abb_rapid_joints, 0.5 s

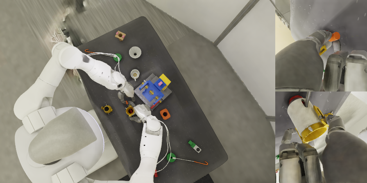R joints 94 -30 -34 80 -86 -4 35, 379 -5 83, -40 26 -88, -53 -85 -1, 68, tips -56 -59 199, -55 -139 198, -23 -77 97, -4 -81 91, 15 -88 82. L joints 105 -30 -56 93 -46 -6 6, 385 61 41, -42 -40 -81, 90 -26 -34, 14, tips -41 86 194, -40 107 193, -21 75 100, -1 76 94, 18 83 84. Camera 385 -87 1322, 8 14 -99, 87 -50 0
T_ROB_R: MoveAbsJ [93.8,-30.1,-33.9,80.3,-86.3,-4.1,34.5], vmax, fine, tool0;
T_ROB_R: g_MoveTo 67.7;
T_ROB_R: Set_thumb [-56.3,-58.6,198.9];
T_ROB_R: Set_index [-54.6,-138.8,197.7];
T_ROB_R: Set_middle [-23.1,-77.4,96.7];
T_ROB_R: Set_ring [-3.6,-80.5,90.8];
T_ROB_R: Set_little [15.5,-87.7,82.0];
T_ROB_L: MoveAbsJ [104.9,-29.8,-56.4,92.5,-45.8,-6.4,6.5], vmax, fine, tool0;
T_ROB_L: g_MoveTo 14.1;
T_ROB_L: Set_thumb [-40.6,85.7,193.9];
T_ROB_L: Set_index [-39.8,107.2,192.9];
T_ROB_L: Set_middle [-20.6,75.4,100.5];
T_ROB_L: Set_ring [-1.0,76.1,94.2];
T_ROB_L: Set_little [18.2,82.8,84.5];

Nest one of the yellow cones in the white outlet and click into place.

T_ROB_R: MoveAbsJ [93.8,-30.1,-33.9,80.5,-86.4,-4.1,34.6], vmax, fine, tool0;
T_ROB_R: g_MoveTo 92.3;
T_ROB_R: Set_thumb [-60.7,-46.5,197.6];
T_ROB_R: Set_index [-60.0,-150.9,196.0];
T_ROB_L: MoveAbsJ [104.9,-29.8,-56.4,92.3,-45.7,-6.3,6.5], vmax, fine, tool0;
T_ROB_L: g_MoveTo 33.5;
T_ROB_L: Set_thumb [-44.2,78.3,197.2];
T_ROB_L: Set_index [-42.4,115.4,196.1];
